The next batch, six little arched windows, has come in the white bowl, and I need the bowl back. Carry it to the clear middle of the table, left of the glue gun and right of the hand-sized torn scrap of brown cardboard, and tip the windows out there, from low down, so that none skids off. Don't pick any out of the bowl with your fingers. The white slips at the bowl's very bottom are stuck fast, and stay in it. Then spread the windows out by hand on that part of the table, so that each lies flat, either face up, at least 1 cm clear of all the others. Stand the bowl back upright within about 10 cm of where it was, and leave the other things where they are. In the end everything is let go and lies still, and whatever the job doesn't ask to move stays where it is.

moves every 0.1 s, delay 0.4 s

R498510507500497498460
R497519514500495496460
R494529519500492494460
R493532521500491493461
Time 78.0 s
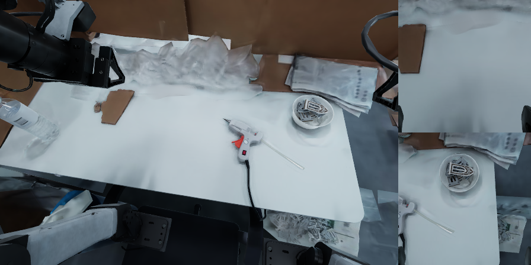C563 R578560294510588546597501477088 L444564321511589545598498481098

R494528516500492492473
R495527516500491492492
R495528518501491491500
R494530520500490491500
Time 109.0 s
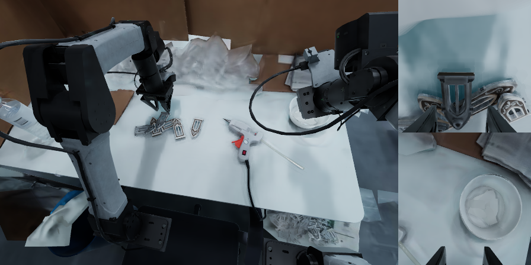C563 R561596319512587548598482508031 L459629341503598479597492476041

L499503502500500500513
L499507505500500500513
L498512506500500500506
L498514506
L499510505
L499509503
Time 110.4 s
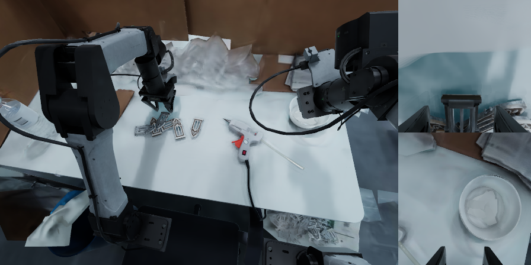C563 R561596319512587548598482509031 L458634344503598480597492476053

L499508494
L499508494
L499508494
L499506495
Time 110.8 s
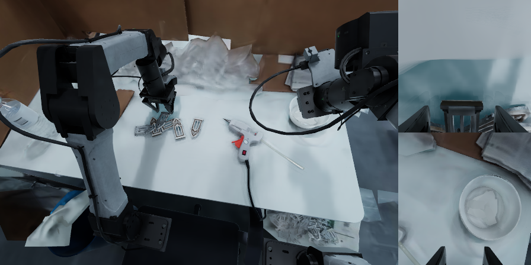C563 R561596319512587548598482509031 L458636343503598480597492476053

L499503497
hold
hold
hold
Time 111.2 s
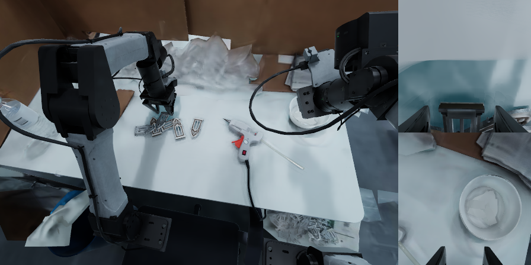C563 R561596319512587548598482509031 L458637342503598479597492476053

hold
L500499500501500501467
L500499500501500501467
L500499500501500501485
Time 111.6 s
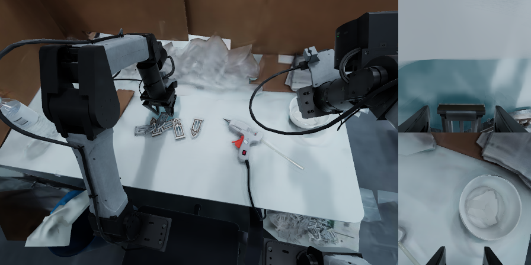C563 R561596319512587548598482509031 L458638342503598478597492476053

L500498500501500501491
L500498500501500500491
L500498500501500500491
hold
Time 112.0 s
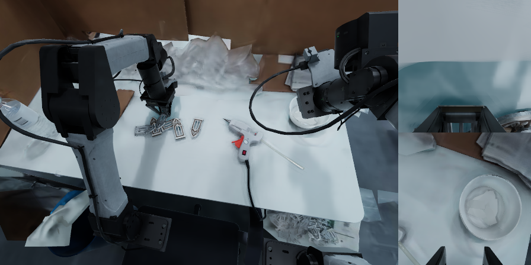C563 R561596319512587548598482509031 L458638342503598478597492476031

hold
hold
hold
hold
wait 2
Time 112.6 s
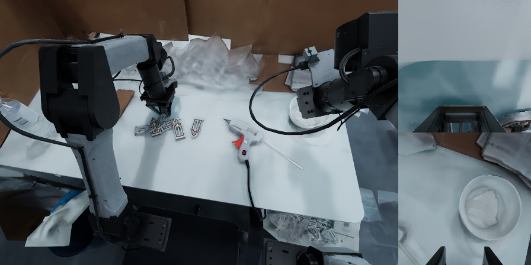C563 R561596319512587548598482509031 L458638342503598479597492476031

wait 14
L501493504
L501487507
L495484513502500500490
L489484518505500500490
L477488520507500501490
L466489523507500501490
L468489523507501501490
L468492525509502501490
